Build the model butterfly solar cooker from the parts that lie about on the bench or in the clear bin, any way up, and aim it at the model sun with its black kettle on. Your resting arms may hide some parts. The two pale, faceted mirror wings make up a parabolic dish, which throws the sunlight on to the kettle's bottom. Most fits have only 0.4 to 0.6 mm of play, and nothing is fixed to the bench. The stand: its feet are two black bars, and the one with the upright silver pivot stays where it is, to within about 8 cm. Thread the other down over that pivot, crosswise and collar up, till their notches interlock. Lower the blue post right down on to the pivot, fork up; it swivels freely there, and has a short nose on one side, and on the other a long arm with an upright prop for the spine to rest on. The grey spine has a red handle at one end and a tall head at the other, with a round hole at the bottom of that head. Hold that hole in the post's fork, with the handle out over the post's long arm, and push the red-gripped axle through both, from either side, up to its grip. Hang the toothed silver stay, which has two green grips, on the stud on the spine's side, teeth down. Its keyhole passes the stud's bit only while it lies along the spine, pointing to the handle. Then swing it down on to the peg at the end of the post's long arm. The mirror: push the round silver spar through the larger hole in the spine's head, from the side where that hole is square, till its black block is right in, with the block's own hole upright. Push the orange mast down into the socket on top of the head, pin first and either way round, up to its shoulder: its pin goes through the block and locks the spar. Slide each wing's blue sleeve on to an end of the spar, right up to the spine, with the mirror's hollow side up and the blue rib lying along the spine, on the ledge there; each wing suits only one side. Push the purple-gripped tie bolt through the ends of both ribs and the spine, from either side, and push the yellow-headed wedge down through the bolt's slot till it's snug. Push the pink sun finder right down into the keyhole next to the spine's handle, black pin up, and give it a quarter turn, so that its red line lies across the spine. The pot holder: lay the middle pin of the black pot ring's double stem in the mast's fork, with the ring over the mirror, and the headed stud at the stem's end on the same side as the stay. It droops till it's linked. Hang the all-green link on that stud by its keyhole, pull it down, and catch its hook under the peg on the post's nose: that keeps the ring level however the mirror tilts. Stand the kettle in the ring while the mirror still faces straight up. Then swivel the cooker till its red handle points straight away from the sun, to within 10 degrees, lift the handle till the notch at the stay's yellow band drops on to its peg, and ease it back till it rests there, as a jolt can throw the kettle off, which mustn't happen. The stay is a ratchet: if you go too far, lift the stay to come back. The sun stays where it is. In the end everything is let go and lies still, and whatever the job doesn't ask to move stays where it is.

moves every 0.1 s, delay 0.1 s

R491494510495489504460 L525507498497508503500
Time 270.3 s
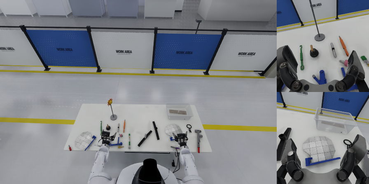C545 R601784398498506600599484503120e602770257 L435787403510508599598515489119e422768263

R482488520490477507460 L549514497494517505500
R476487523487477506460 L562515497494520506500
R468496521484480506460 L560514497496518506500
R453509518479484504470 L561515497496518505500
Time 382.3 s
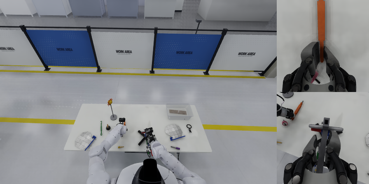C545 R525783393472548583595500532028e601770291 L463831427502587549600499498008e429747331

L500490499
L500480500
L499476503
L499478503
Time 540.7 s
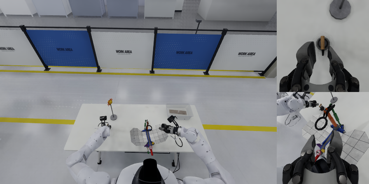C545 R548746387417537543556547569036e633742291 L419809428487570570598500518027e401737316

L499521508
L499519507
L499514505
L499511503
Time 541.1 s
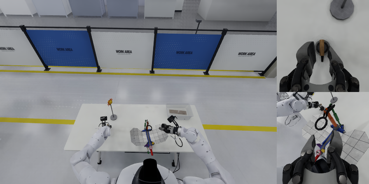C545 R548746387417537543556547569036e633742291 L419815432487570570598499519027e405740318

L500507502
L500505501
L500502500500500500472
L500501500500500500472
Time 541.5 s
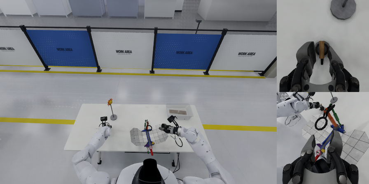C545 R548746387417537543556547569036e633742291 L419818433487570570598499519022e407741320

L500501499500500500484
L500501499500500500490
L500501499499500500490
L500501499499500500490
L500491499
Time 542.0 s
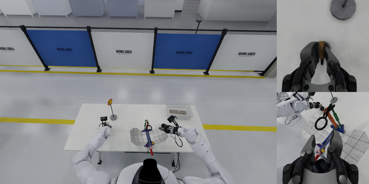C545 R548746387417537543556547569036e633742291 L419818433487570570598499519011e406740319

L499480500
L499475502
L499476503
L499483502
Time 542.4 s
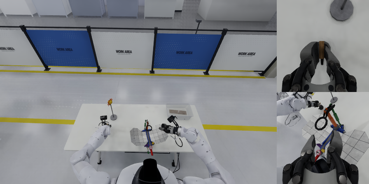C545 R548746387417537543556547569036e633742291 L419812432487571569598499519011e404738319

L498486503
L498492502
L499494502
L499496502
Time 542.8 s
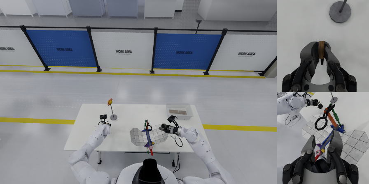C545 R548746387417537543556547569036e633742291 L419809432487571569598499519011e403737319

L499496502
L499496502
L499497502
L499497501
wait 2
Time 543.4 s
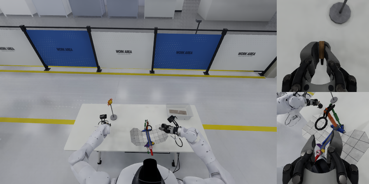C545 R548746387417537543556547569036e633742291 L419808432487571570598499519011e403736318

hold
hold
L523484498499509496490
L545468496498519492490
L554456496499521492490
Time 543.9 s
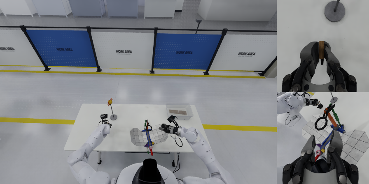C545 R548746387417537543556547569036e633742291 L425805431496572569599496510011e401735318

L550455493499519493490
L552454490500517494490
L550454489501515495490
L551454486501515496490
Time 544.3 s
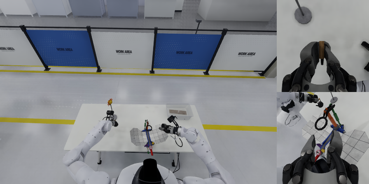C545 R548746387417537543556547569036e633742291 L446787427521573565598486484011e398729317

L549454485502514498490e500496502
L549454484503513499490e502498504
L552455482502513498490
L553456480502512499490
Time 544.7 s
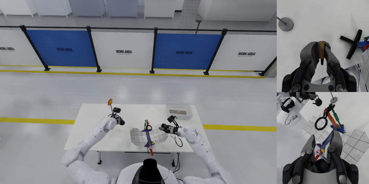C545 R548746387417537543556547569036e633742291 L465770421534571561593485466011e397726319

L552454480503512499490
L553456478504512500490
L552456478504511501490
L554458476505512501490
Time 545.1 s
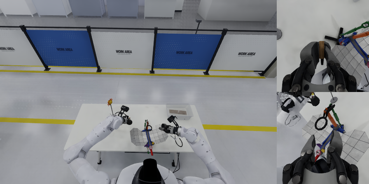C545 R548746387417537543556547569036e633742291 L484753412543569557586486452011e401723324

L555460475505512502490e521496522
L557466473505513503490e525497524
L560468473506514503490
L559483474506514504490
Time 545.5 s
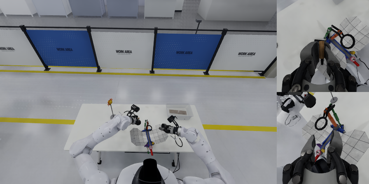C545 R548746387417537543556547569036e633742291 L505738402550567554578493437011e409721332

L558497475507513505490
L545513481505510505490
L534521486503508504490
L517519493501505502490
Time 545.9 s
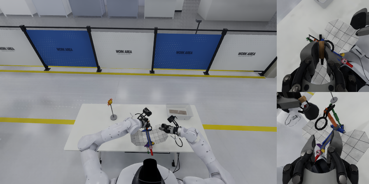C545 R548746387417537543556547569036e633742291 L524737394554566552567504426011e418719339

L507515496
L502508500
L501505500
L501503500
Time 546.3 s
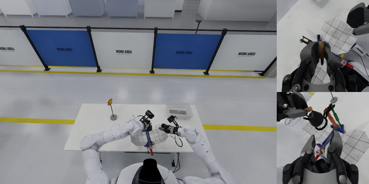C545 R548746387417537543556547569036e633742291 L527742392555566551565505424011e420721339

L501502500
L501502499
L501502499
hold
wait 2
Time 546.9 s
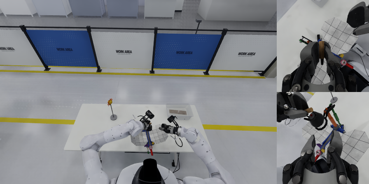C545 R548746387417537543556547569036e633742291 L527742392555566551565505424011e420721339

hold
L499501501499499500490
L498502501499498500490
L498505501
L499507500
L500506500
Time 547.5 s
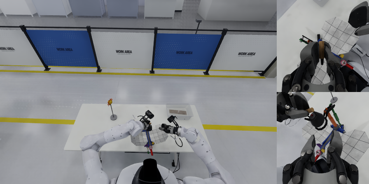C545 R548746387417537543556547569036e633742291 L527743393554567551566504425011e421721339

L499506500
L499506501
L499506501
L499504501
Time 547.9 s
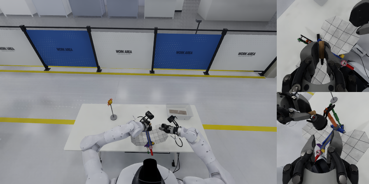C545 R548746387417537543556547569036e633742291 L527745393554567551566504425011e420722339

L498504501
L498503501
L498502501
L498502500
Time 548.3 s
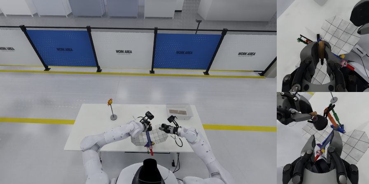C545 R548746387417537543556547569036e633743290 L527746393554566551566504425011e420723339

L498502500
L500500500
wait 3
R480511483 L500500500500500500514
R461522467 L500500500500500500511
R451531453 L500500500500500500508
R453532452
R459534449 L495492495
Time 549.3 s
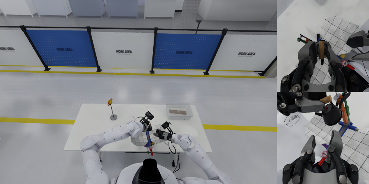C545 R535755376418536544557545568036e633746285 L527747393554567551566504425021e420723339

R464535446 L489486490
R473538443498498504500 L488482489
R480540441497497507500 L489484490
R494545442495496512500 L478474493
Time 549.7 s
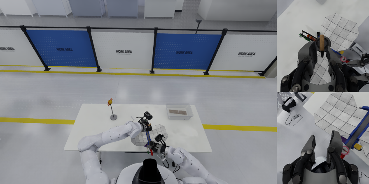C545 R522768356416533544555547569036e632748274 L523743389554567551566504425021e416721337

R503545443493496517500e505488460 L466462496
R521549452489502515500e506484464 L464459502
R531547460487506513500 L469466503
R535538478487514507500 L478477502
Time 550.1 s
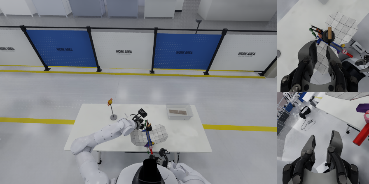C545 R524784336410516540540564565036e634743260 L512730388554567550566503425021e409716334

R534531494485520502500 L485483501
R522514510487524498500 L493491500
R512504520490526495500 L498495500
R500492523493525495500 L500498499e496493498
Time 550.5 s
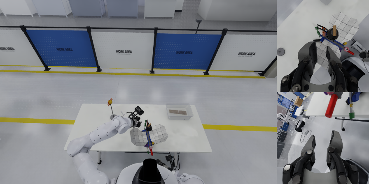C545 R536795336426524563556574537036e635738253 L507725389554567551566504425021e406714331

R496491524494524494500 L500498499e496492497
R493490518497517496500 L499499500
R493492512498510499500 L499499500
R497496505499504500500
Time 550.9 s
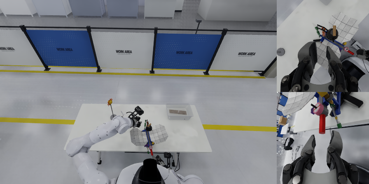C545 R536792344449534579569571513036e627747246 L507725388554567551566504425021e405712331

R498497501
hold
hold
hold
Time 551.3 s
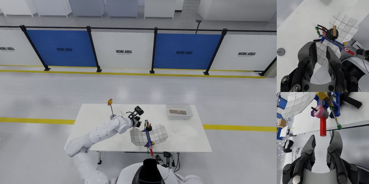C545 R536792345451535580569571511036e625749246 L507725389554567551566504425021e405712331

hold
R495502506
R491505512501500499500
R491507515
R492507513
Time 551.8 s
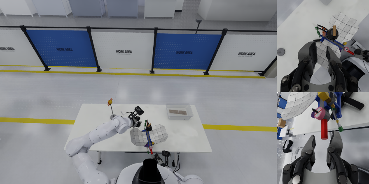C545 R533793348451534580570571512036e623752247 L507725388554567551566504425021e405712331

R494506510
R496505508
R498503504500501500472
R499502502500501500472
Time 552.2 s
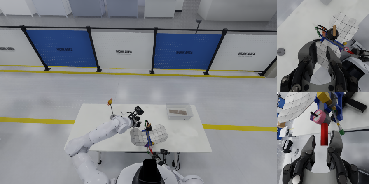C545 R531794352451534580570571512031e619756249 L507725388554567551566504425021e405712331

R500502500500500500482
R500501500500500500492
R508501503500495499492
R516501505500491499492
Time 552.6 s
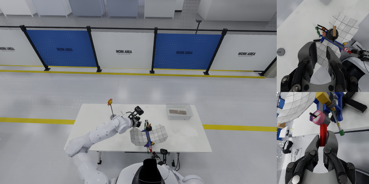C545 R531794352450534580569571513017e620756250 L507725388554567551566504425021e405712331

R524501508500489499490
R525501509500489499490
R526501511501488499490
R526501512501488499490
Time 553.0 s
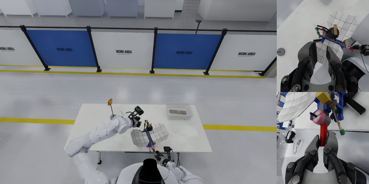C545 R538794354437534570566571524017e629748255 L507725388554567551566504425021e405712331

R527500514501488498490
R526500515501489498490
R526500517501489499490
R525500518501489499490
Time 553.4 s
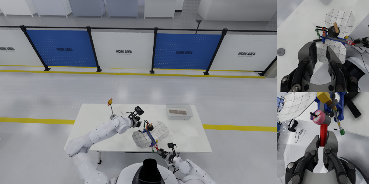C545 R547795357425534557560571536017e636741261 L507725388554567551566504425021e405712331

R525500519501489499490
R524500519501489499490
R522500520501490499490
R520501519500490499490
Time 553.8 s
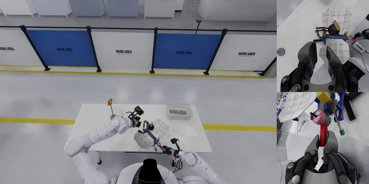C545 R556794362416534543553571547017e637741268 L507725388554567551566504425021e405712331

R518500519500491500490
R516500519501492500490
R510500513501496500490
R509500512500497500490
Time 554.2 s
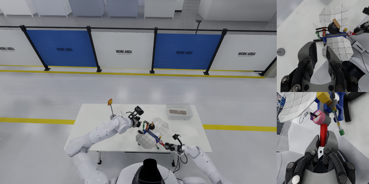C545 R562794368411534531546570554017e635744276 L507725388554567551566504425021e405712331

R508501509499495500490
R508500511500495500490
R505500507
R504500506500498500490
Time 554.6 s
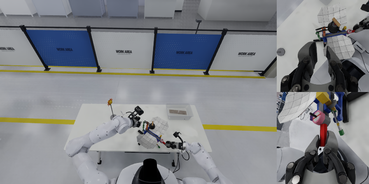C545 R564794371410534525543571557017e633746281 L507725388554567551566504425021e405712331

R504500506500497500490
R505500507500496500490
R504500505
R503500505500498500490e494506505
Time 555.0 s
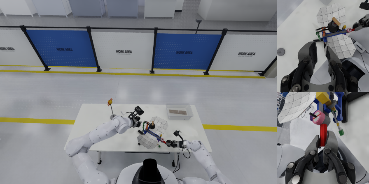C545 R566794373408534521540571558017e632747284 L507725388554567551566504425021e405712331

R503500505e493507506
R503500505
R502499503
R501500502
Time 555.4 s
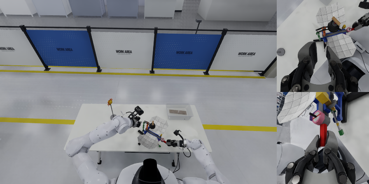C545 R567795374408534519539571559017e630749286 L507725388554567551566504425021e405712331

R501500502
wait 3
R500494501499500497490
R500488501497500495490
R499485501497499494490
R498485502497499494490
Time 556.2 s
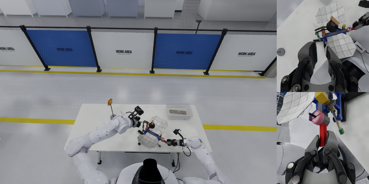C545 R567792374410539519543571556017e631747286 L507725388554567551566504425021e405712331

R497485502497499494490
R497484501497500495490
R497484501497500495490
R497485501497499494490
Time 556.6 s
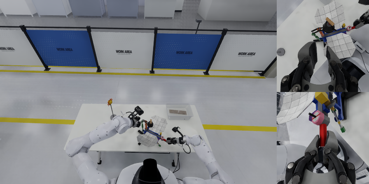C545 R566787375414548516548570552017e633744288 L507725388554567551566504425021e405712331

R496484502497499494490
R496485502497499494490
R496485502497499494490
R495485502497500495490
